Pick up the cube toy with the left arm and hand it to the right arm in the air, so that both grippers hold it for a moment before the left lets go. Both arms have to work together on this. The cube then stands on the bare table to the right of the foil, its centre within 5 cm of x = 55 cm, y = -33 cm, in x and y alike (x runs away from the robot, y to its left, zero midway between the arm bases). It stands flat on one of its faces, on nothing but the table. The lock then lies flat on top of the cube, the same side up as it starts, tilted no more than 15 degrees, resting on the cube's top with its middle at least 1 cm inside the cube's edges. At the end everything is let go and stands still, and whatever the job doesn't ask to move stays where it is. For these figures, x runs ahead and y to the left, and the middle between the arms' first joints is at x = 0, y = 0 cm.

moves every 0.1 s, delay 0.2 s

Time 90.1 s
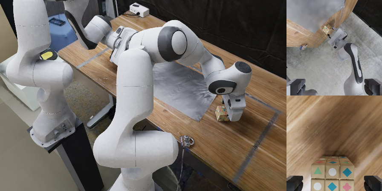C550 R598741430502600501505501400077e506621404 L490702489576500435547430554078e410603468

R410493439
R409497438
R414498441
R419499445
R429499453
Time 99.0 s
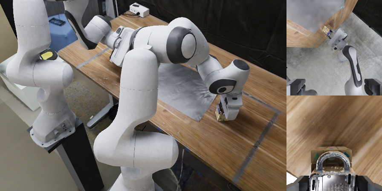C550 R595741431498600498501498400051e511616399 L490702489576500435547430554078e410603468

R505505501502499498500
R504505501
R503504500
R502503500
R500503500
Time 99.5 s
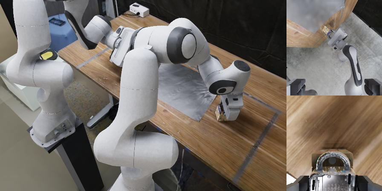C550 R596742431499600500502500400051e512617399 L490702489576500435547430554078e410603468

R500503499
R499503499
R499503499
R499503499499500500527
R499503499499500500527
R499502499500500500518
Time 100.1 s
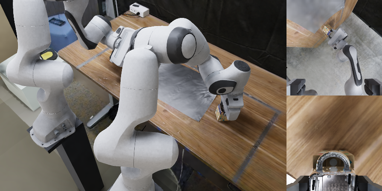C550 R597742431500600500502500400055e512617400 L490702489576500435547430554078e410603468

hold
R499497501
R499496502
R499496501
R499497501
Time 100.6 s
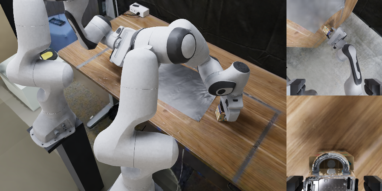C550 R597743431500600499502499400076e512618400 L490702489576500435547430554078e410603468

R498488500
R498479500
R497463498
R494451495
R486446488
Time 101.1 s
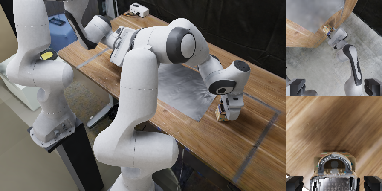C550 R597741432501600501503501400076e511617399 L490702489576500435547430554078e410603468

R479446482499501503500
R475456480498502503500
R474467479498502504500
R478482483498502504500
R483492486498502504500
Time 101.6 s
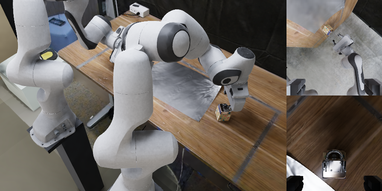C550 R597723431503600501504501400076e505608392 L490702489576500435547430554078e410603468

R487498488498502503500e501489485
R491499489497501502500
R492499491497501502500
R493499492498501502500
R494499494
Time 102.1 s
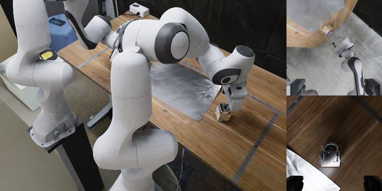C550 R593720429502600501503501400076e504603387 L490702489576500435547430554078e410603468

R495499496
R497499498
hold
hold
hold
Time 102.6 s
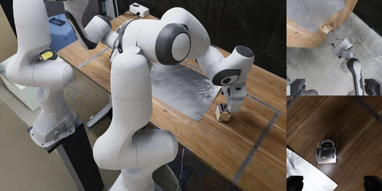C550 R592720427500600500502500400076e504602385 L490702489576500435547430554078e410603468

hold
hold
hold
hold
hold
hold
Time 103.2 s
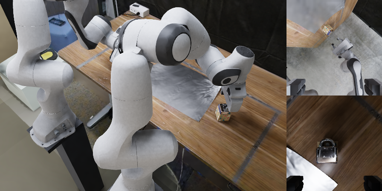C550 R591720427500600500502500400076e504602384 L490702489576500435547430554078e410603468

hold
hold
hold
hold
hold
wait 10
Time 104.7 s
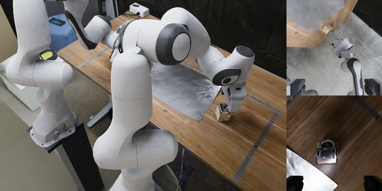C550 R592720427500600500502500400076e504602385 L490702489576500435547430554078e410603468

hold
hold
hold
hold
hold
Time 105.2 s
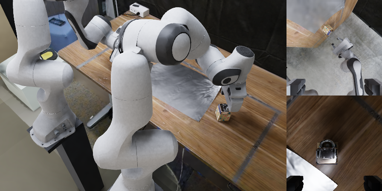C550 R592720427500600500503500400076e504602385 L490702489576500435547430554078e410603468

done
